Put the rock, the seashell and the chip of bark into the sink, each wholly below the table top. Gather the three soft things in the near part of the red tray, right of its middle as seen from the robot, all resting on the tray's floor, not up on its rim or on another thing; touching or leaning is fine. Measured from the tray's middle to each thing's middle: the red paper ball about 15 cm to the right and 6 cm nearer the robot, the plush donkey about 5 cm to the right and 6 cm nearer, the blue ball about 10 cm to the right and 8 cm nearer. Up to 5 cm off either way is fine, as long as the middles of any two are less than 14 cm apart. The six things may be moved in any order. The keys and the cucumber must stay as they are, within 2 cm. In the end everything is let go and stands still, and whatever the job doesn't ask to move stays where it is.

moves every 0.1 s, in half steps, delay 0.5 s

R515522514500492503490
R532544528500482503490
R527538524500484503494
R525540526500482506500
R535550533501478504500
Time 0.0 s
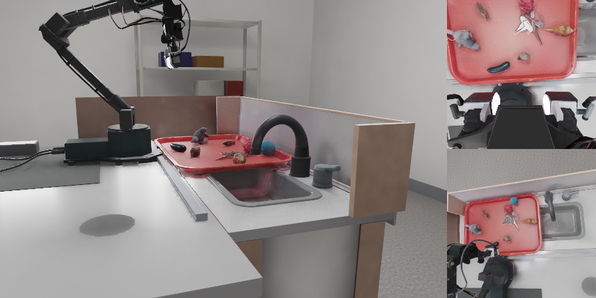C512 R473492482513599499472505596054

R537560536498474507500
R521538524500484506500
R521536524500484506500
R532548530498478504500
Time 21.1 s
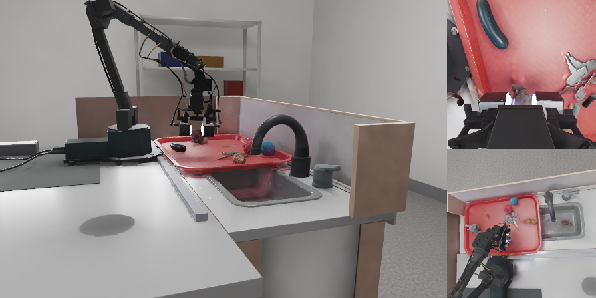C512 R487534476499600500401499484026

hold
R501496502
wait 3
R502494475502516499490
R502492445500530500490
R509490428499540498490
R509494428500540500490
R513500427500540503490
R517504429500540503490
R522510431500540503490
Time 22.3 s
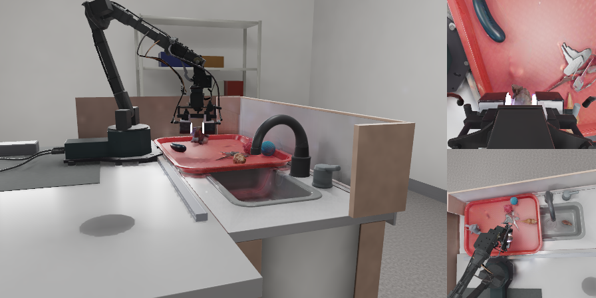C512 R487533472499600501400499491026

R526514432500540500490
R531516433500540500490
R531518433498540501490
R523512459499522498490
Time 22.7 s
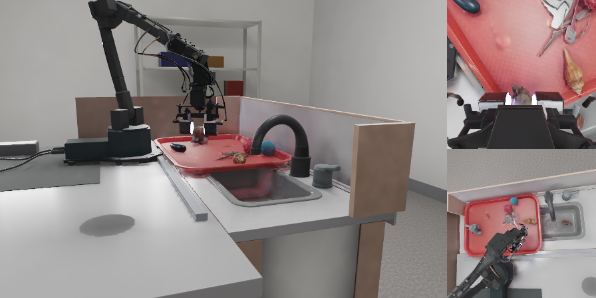C512 R490532458500600500402500519026

R521514460500522500490
R532520448498534501490
R524516460497524500490
R526520466500522500490
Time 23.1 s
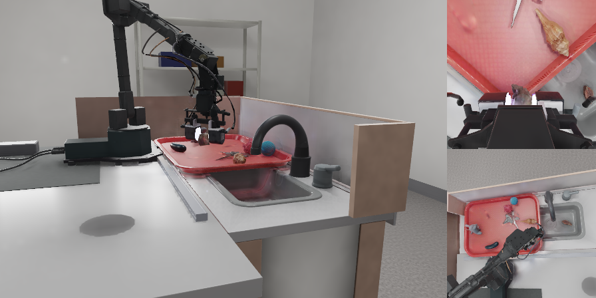C512 R494534445498600501411498546026

R536526453500534500490
R526520463500524500490
R526524469500522500490
R539532460497534500490
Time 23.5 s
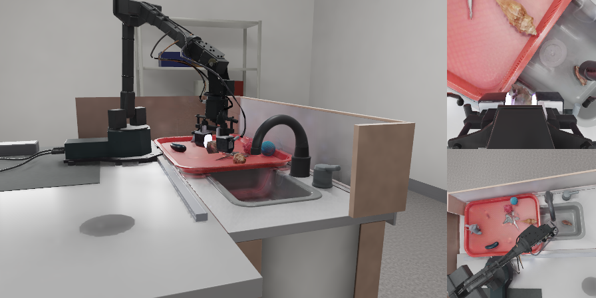C512 R499537436498600501422498562026

R527524471498522501490
R526532475500522500490
R533542465500534500490
R526560472500528500490
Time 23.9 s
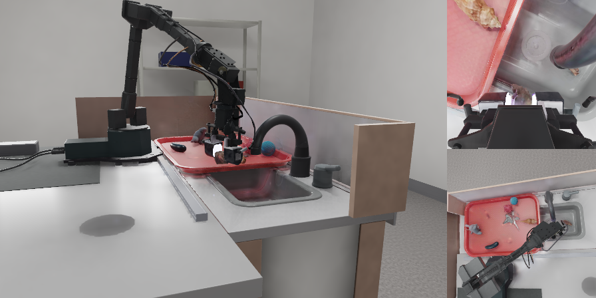C512 R505540429498600500433498574026

R509566486500516500490
R505556496500512500490
R504534499500508500490
R500530497
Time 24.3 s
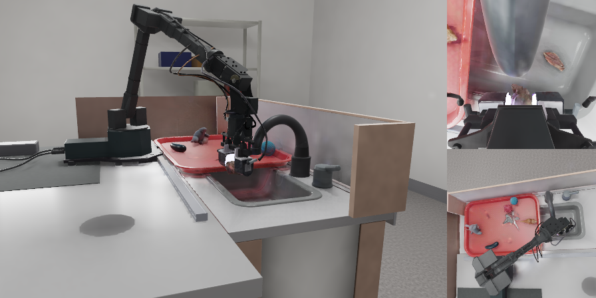C512 R511545423498600500450499586026

R502530499
R502530499
R502524499
R498524501
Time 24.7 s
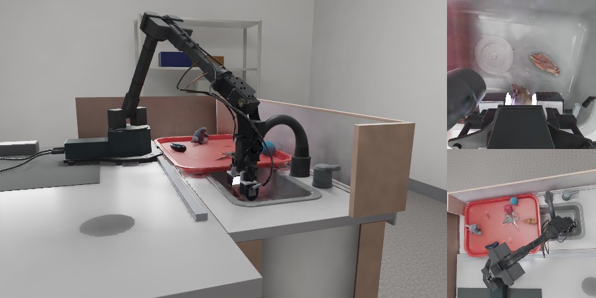C512 R513555420498600500460499591026

R498522501
R499520498
R500520500
R500518500
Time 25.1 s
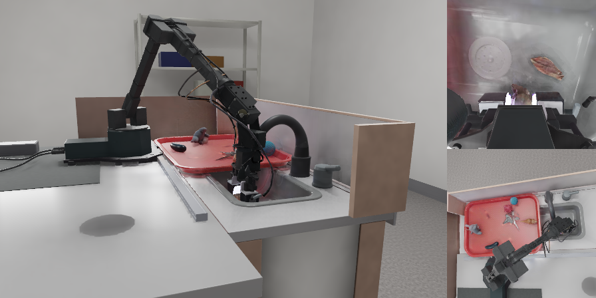C512 R514560420498600500460499592026

R500512500500502500514
R498508501500502500512
R500506500499502498509
R502504499
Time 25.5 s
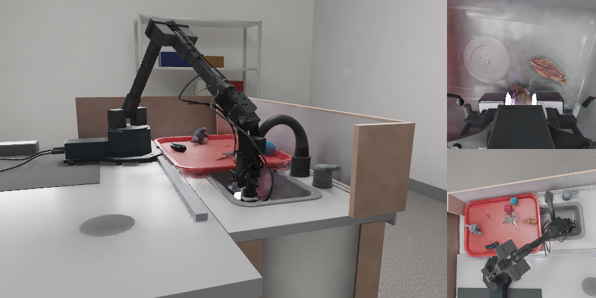C512 R514563420498600500460500592026

R500504500
R500506500
R500504500
R500504500
